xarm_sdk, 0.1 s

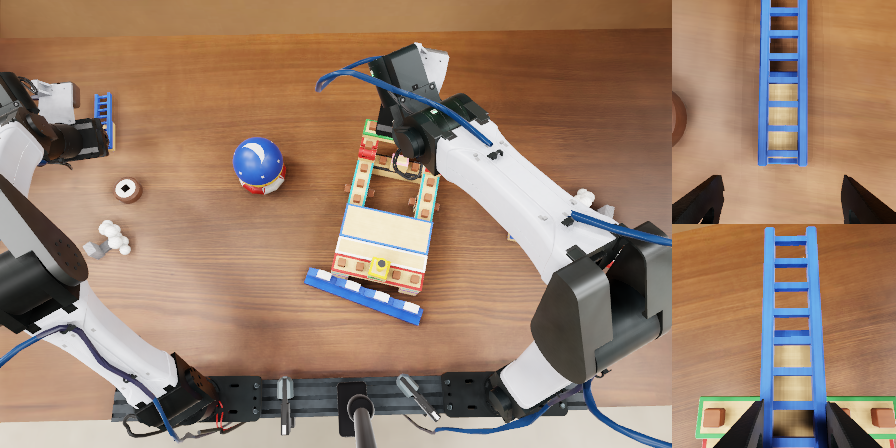R 451 -107 169, 64 -16 -76, -24 -97 0, 31. L 463 487 65, 49 7 -87, 14 -99 0, 55. Camera 61 29 780, 30 -1 -95, -2 -100 0
right.set_servo_cartesian([451.4, -106.9, 169.1, -179.9, -40.9, -13.9])
right.set_gripper_position(284)
left.set_servo_cartesian([463.1, 487.1, 64.7, -179.9, -29.8, 8.2])
left.set_gripper_position(505)

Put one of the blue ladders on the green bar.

right.set_servo_cartesian([447.4, -111.3, 162.6, -180.3, -40.1, -13.3])
right.set_gripper_position(0)
left.set_servo_cartesian([462.9, 487.0, 64.5, -179.9, -29.7, 8.3])
left.set_gripper_position(510)
